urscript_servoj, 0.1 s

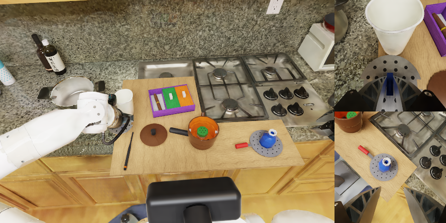R joints 136 -39 -125 -108 56 34 68, 315 -420 230, 44 18 -88, 68 -71 19, 38. L joints -24 -25 24 -120 -143 29 59, 489 217 84, 56 -2 -83, -4 -100 0, 9. Camera -21 27 722, 65 -1 -76, -4 -100 -3
servoj([2.3717, -0.6751, -2.1786, -1.8926, 0.9842, 0.5994, 1.1812]) # right
rq_move(141) # right
servoj([-0.4159, -0.4362, 0.4142, -2.0870, -2.5024, 0.5105, 1.0336]) # left
rq_move(228) # left

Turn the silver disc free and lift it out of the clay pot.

rq_move(140) # right
servoj([-0.4020, -0.3890, 0.4303, -2.0682, -2.4485, 0.5471, 0.9849]) # left
rq_move(255) # left
